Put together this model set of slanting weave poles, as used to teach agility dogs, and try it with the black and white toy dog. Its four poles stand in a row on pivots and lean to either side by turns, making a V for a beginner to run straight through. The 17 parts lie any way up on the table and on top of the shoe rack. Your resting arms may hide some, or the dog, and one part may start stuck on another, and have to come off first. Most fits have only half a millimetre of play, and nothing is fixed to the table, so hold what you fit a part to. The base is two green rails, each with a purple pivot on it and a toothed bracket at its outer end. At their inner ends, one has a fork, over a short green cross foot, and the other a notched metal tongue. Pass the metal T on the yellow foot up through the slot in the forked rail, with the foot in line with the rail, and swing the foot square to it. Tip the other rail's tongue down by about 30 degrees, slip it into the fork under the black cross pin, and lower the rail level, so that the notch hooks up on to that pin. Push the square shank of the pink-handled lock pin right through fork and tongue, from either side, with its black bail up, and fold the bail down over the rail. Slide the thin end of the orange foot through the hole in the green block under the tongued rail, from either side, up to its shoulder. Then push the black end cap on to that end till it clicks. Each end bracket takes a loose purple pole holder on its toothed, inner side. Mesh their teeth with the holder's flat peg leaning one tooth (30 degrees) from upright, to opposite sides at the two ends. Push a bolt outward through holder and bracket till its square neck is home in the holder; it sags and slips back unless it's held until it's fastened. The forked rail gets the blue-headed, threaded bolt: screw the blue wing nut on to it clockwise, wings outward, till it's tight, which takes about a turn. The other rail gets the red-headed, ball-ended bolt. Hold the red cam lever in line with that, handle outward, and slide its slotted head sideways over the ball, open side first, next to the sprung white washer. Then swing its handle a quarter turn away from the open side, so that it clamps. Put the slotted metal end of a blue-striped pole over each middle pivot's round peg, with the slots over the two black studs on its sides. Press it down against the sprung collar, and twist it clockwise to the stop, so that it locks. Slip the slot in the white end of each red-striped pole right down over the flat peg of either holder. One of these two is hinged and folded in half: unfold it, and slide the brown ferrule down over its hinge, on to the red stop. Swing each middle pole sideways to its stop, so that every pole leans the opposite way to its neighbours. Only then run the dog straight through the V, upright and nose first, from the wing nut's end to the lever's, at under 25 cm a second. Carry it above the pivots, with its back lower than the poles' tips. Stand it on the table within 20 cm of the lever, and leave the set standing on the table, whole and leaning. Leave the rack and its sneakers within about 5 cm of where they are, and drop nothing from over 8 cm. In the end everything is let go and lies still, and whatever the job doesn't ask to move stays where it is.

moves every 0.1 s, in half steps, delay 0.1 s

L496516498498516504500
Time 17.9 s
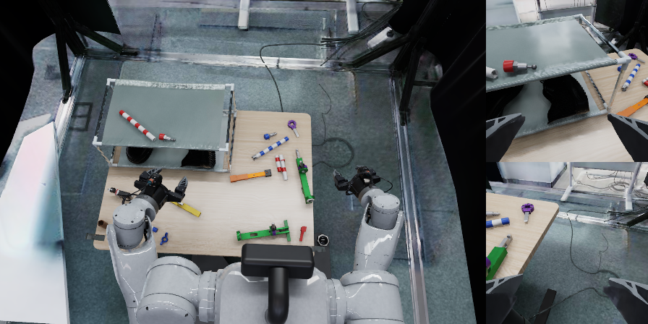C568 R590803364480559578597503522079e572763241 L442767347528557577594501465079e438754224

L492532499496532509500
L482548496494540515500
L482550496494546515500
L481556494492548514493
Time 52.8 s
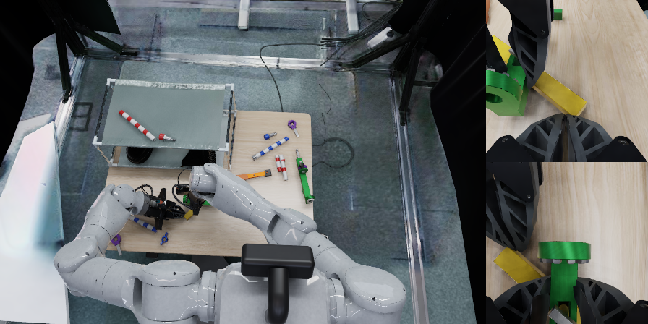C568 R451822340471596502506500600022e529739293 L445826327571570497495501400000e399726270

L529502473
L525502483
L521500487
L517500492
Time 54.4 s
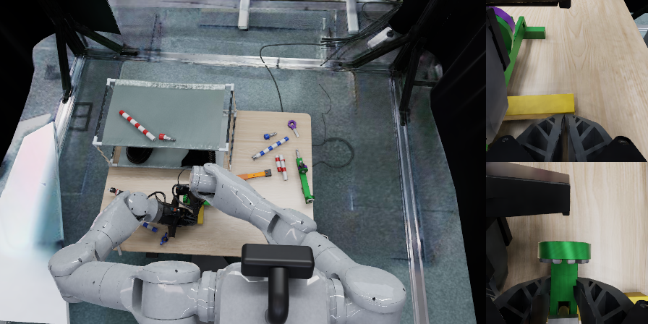C568 R451822340471596502506500600022e529739293 L455826321571570496495500400000e397725268

hold
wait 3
R499500502499500497516
R499500502499500497516
R497496501500498500512
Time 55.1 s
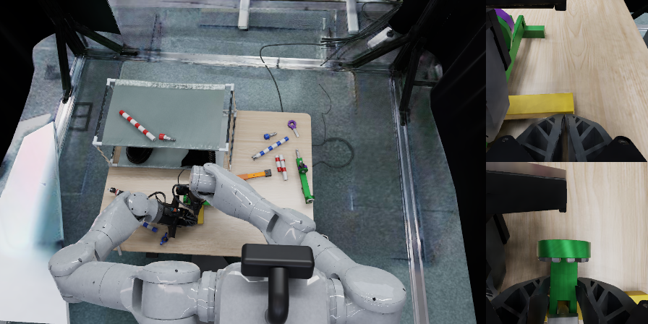C568 R452823340473596502507500600035e528738293 L455826321571570496495500400000e397725268

R496496498
hold
hold
hold
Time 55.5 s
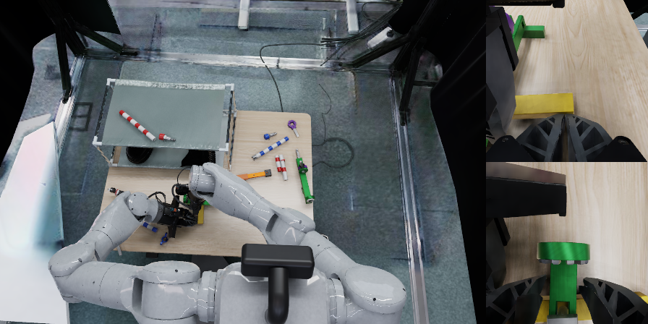C568 R451822340472596501506500600037e528738293 L455826321571570496495500400000e397723267

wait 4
L488484501
L475466502
L459450504
L454444506
L438440508
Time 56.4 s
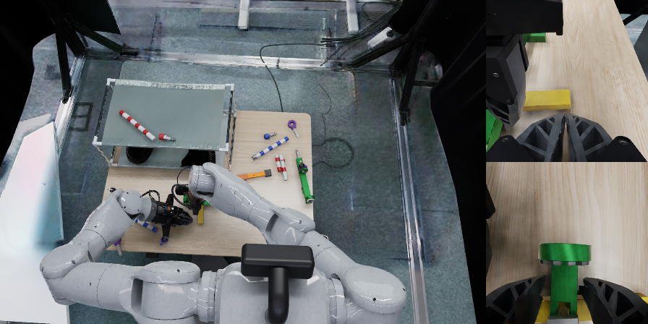C568 R451822340472596501506500600037e528738293 L449818321571570496494500400000e394718266

L424436510
L411434514
L404434515
L441460511
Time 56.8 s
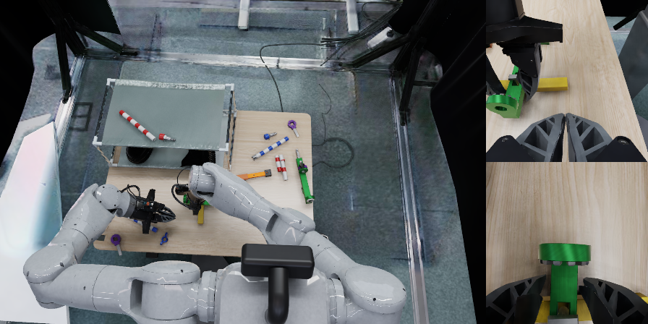C568 R451822340472596501506500600037e528738293 L433805321571570495494499400000e391710264

L476486509
L500496504
L500496504
L500496504
L500496504
L500498504
L499498502
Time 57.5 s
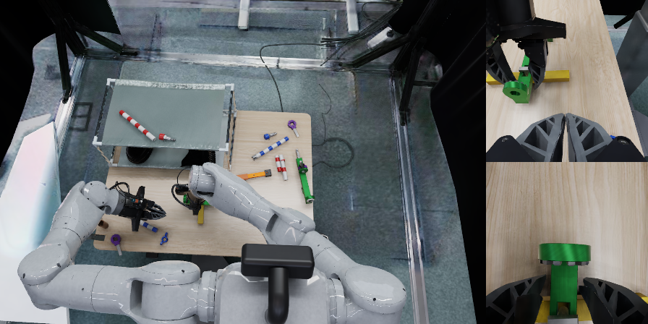C568 R451822340472596501506500600037e529738294 L430804322571570496494500400000e391707264

hold
R509474500
R515448500
R528440495504494500500
R537444486508488497500
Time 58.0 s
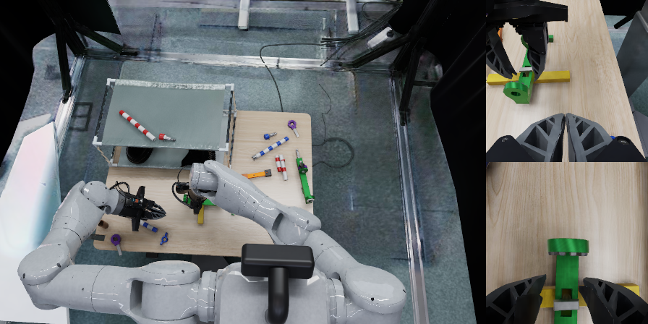C568 R454814338472596501504501600037e536740296 L430804322571570496494500400000e391707264

R548458471509480493500
R551468463510474491500
R541480470510478491500
R545482472510476491500
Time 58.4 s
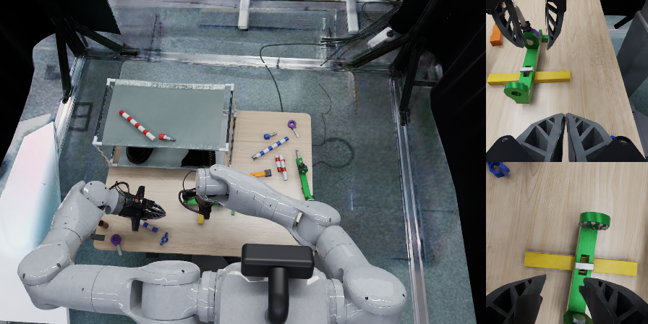C568 R463807332477597503489495599037e549741299 L430803323571570496494500400000e391707264

R554478467510472491500
R546484479509480493500e544498508
R549486487510478491500e542494508
R559488480510472491500
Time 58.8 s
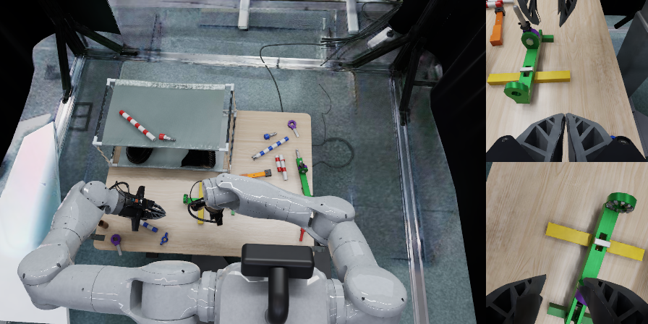C568 R472804326481598505472490595037e559739302 L430803323571570496494500400000e391707264

R546492490508480492500
R551494498508480492500
R563494501510474491500
R555496504509480493500
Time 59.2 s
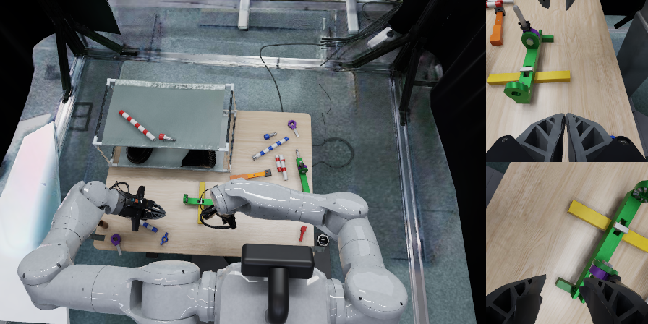C568 R483802325486599508455486588037e568736304 L430803323571570496494500400000e391707264

R553498508509480493500
R565498511510474491500
R559500510508480491500e545466511
R558500512508480492505e545462511
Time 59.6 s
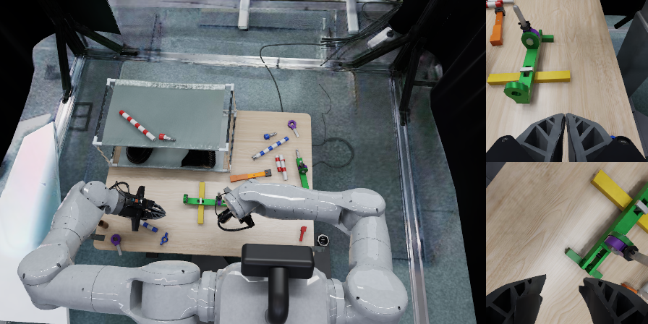C568 R494802326489599512441484579037e578732305 L430803323571570496494500400000e391707264

R567500516510474491505
R562500514510480491500
R558500512509480493500
R564500513510474491500
